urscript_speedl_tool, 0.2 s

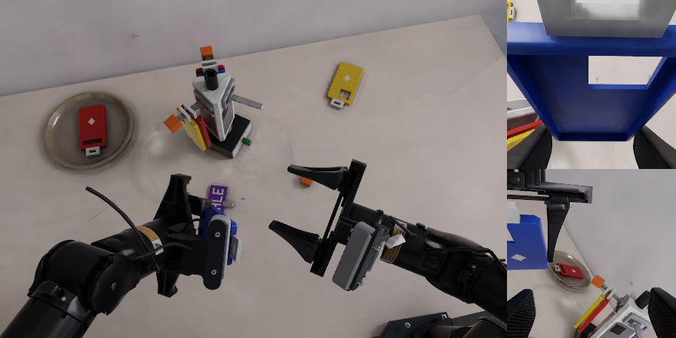R 46 483 153, -91 8 40, 28 -59 75, 79. L -82 542 134, 35 83 44, -15 51 -84, 59. Camera 764, 0 92 38, 100 0 0

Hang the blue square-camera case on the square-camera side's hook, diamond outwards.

speedl(in_tool([0.038, -0.064, -0.013, 0.22, 0.20, 0.03]), a=5) # right
rq_move(50) # right
speedl(in_tool([0.060, 0.005, -0.030, 0.13, 0.19, -0.08]), a=5) # left
rq_move(209) # left
